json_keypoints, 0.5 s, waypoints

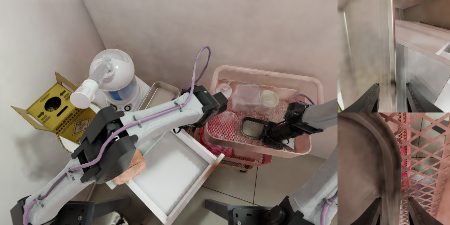R 290 -430 54, 2 14 -99, -96 27 1, 26. L 338 -21 221, 40 45 -80, -34 -74 -59, 27. Camera 83 -38 812, 40 3 -92, 3 -100 -2
{"right": {"points": [286.7, -446.6, 173.0, 311.9, -436.5, 53.9, 267.4, -424.0, 54.5]}, "left": {"points": [289.9, -75.6, 316.6, 329.6, -38.3, 207.1, 345.4, -3.8, 234.7]}}

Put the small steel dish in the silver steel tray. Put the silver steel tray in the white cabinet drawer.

{"right": {"points": [288.8, -446.3, 168.5, 302.1, -432.7, 49.6, 282.9, -427.3, 49.7]}, "left": {"points": [292.1, -72.7, 314.9, 335.7, -28.3, 211.8, 342.6, -13.3, 223.1]}}
